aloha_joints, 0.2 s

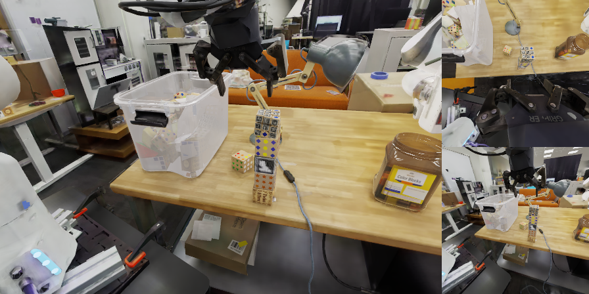R joints -56 -27 11 -151 39 133 93, 362 -265 364, 45 8 -89, 25 -97 4, 87. Camera -1 -468 486, 70 52 -49, 57 -82 -5
[-0.981, -0.476, 0.190, -2.638, 0.686, 2.328, 1.622, 0.99]

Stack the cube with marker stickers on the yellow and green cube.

done
